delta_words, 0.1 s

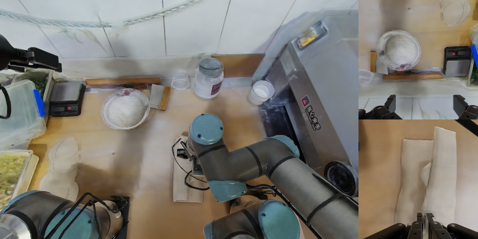R 63 668 152, -2 100 1, -100 -2 2, 9. L -343 335 302, 0 88 47, -100 1 -2, 88. Camera 766, 1 90 43, 100 -1 0

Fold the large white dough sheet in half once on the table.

R right 17 down 18 near 1 tipleft 1 close 9 L right 0
